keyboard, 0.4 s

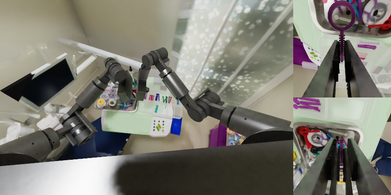R -60 684 438, -20 98 0, -2 0 -100, 15. L -92 700 439, 26 97 -1, 2 1 100, 6. Base. Head -5 58. Camera 816, -1 85 53, 100 1 0

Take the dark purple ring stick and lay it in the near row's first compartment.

R> a5 f17 w1 q1 L> x3
